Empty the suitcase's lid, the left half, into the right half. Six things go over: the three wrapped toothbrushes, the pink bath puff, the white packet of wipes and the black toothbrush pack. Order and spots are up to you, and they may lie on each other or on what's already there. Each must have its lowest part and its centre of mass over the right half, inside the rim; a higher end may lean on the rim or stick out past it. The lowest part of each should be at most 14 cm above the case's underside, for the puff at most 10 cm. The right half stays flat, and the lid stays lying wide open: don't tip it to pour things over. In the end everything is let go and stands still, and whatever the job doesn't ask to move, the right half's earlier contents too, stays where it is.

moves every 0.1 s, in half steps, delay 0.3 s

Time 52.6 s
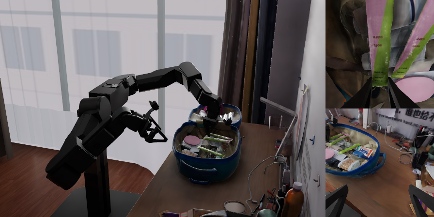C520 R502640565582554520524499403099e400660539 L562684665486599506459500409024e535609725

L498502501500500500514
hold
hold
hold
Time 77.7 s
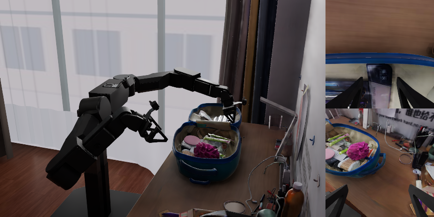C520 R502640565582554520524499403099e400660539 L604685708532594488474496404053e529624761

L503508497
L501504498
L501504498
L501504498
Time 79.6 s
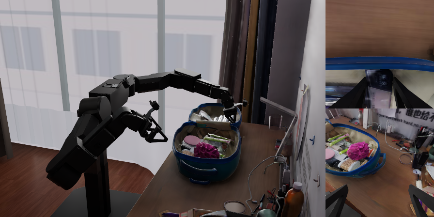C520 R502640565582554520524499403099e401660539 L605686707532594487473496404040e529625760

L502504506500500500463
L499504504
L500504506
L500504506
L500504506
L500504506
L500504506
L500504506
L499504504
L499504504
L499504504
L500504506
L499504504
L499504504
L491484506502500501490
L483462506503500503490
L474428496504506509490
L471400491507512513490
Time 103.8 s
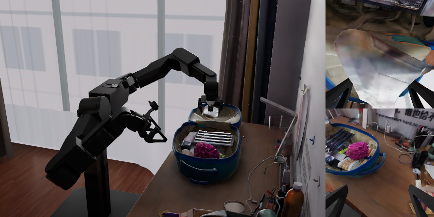C520 R502640565582554519523499403099e400660539 L567666689505597524401502513086e526593738

L506476436
L502478415499504496490
L498482438
L501480440499502496490
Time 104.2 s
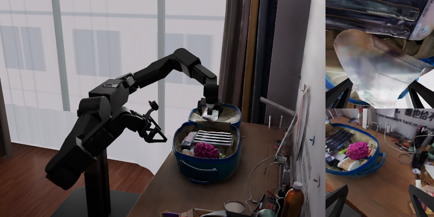C520 R502640565582554519523499403099e400660539 L565666678505597525401501516086e527592727

L501478432498500499490e491490436
L499482409497504497490e488494416
L502480437500504494490
L504496451
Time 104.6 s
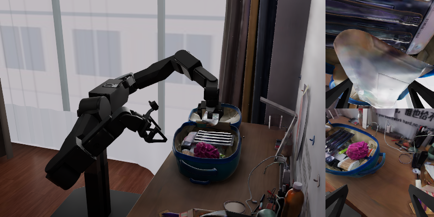C520 R502640565582554519523499403099e400660539 L563666667504596527402499517086e528592717

L505508457499500496490
L499514449
L498502461
L505500478
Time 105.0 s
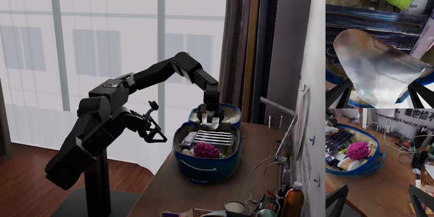C520 R502640565582554519523499403099e400660539 L562668655504596527402499520086e527593705

L511502487
L507508488
L505506486
L505494488
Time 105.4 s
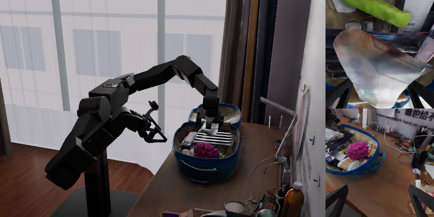C520 R502640565582554519523499403099e400660539 L560672649504596527402498521086e527596700

L508490490
L508494492
L508498492
L506500492
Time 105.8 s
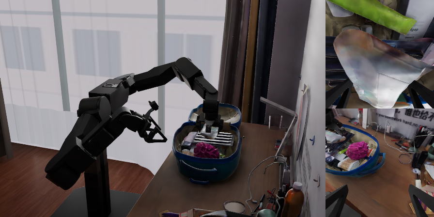C520 R502640565582554519523499403099e400660539 L560676649503596527402498520086e528599699

L506496492
L506488492
L506484492
L506482492
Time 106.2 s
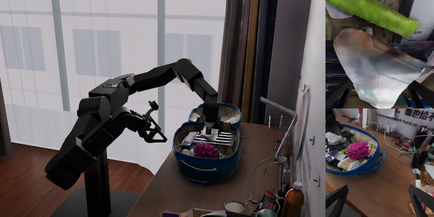C520 R502640565582554519523499403099e400660539 L560679648503596527402498520086e529600698

L506482492
L506486492
L507488494
L505488497
L503490497
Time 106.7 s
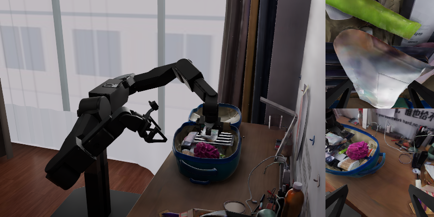C520 R502640565582554519523499403099e400660539 L560679648504596527402498520086e529600698

L502494499
hold
hold
hold
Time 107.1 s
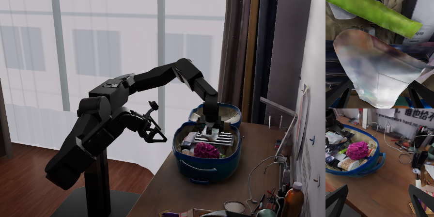C520 R502640565582554519523499403099e400660539 L561678648505596527402499520086e528600698

L500500500501500502515
L500502500501500502515
L499502498498498501514
L498504499
L496502501
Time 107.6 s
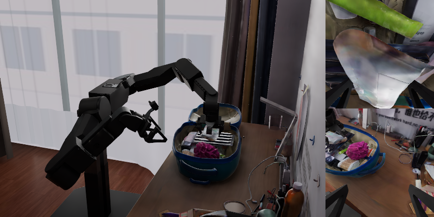C520 R502640565582554519523499403099e400660539 L561678648505596527402500520091e528600698

L496502501
hold
L497480495
L495456489
L475434498491496496500
L456426512483490490500
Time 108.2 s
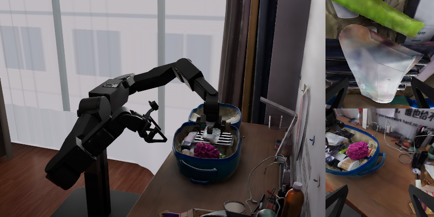C520 R502640565582554519523499403099e400660539 L562678648505596527402500519099e528599698

L430430539481490491500
L424444555480488493500
L426460549484494496500e479456599
L436470540489496497500e482472581
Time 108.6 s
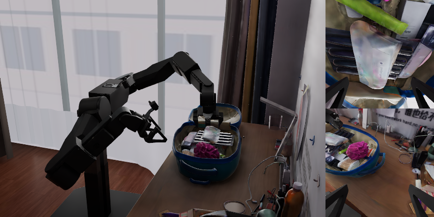C520 R502640565582554519523499403099e400660539 L557666648509597521401507513099e525590704

L460486521492500500500
L481498513
L495498503
L497498503
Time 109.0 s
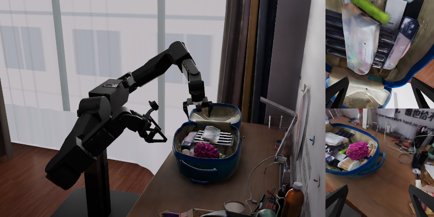C520 R502640565582554519523499403099e400660539 L546658655512599511401512504099e520581719

L497498505
L497498505
L499498504
hold
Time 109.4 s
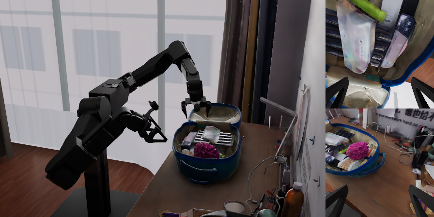C520 R502640565582554519523499403099e400660539 L545657656512599510401511505099e520580721

hold
hold
hold
hold
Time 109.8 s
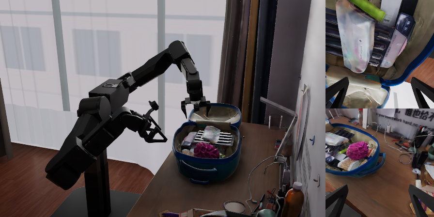C520 R502640565582554519523499403099e400660539 L545657656512599510401511505099e520580722

hold
hold
hold
hold
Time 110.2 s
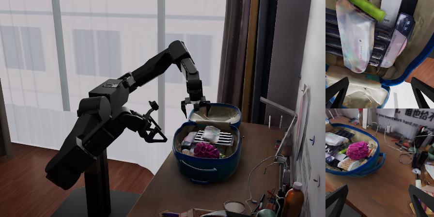C520 R502640565582554519523499403099e400660539 L545657656512599510401511505099e520580722

hold
hold
hold
hold
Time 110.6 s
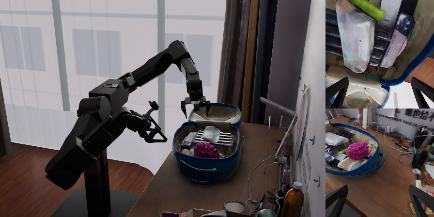C520 R502640565582554519523499403099e400660539 L545657656512599510401511505099e520580722

hold
hold
hold
hold
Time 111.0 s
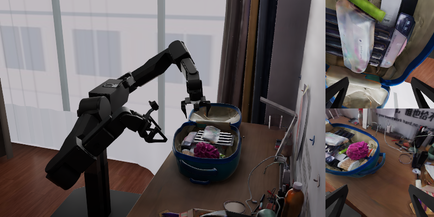C520 R502640565582554519523499403099e400660539 L545657656512599510401511505099e520580722

done
